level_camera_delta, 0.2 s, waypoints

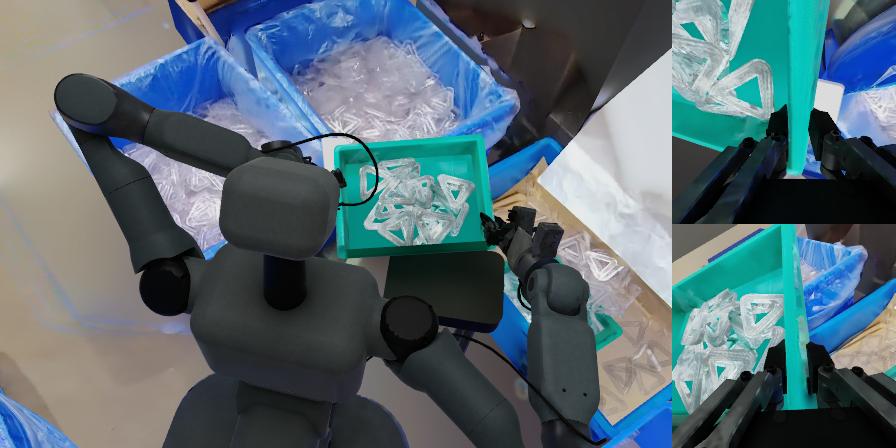R 329 1131 749, -22 48 85, 96 28 9, 17. L 12 1145 843, 39 78 49, -91 41 7, 17. Camera 1720, 0 84 54, 100 0 0

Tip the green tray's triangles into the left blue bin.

R483495530499502500483 L477497519502495500483
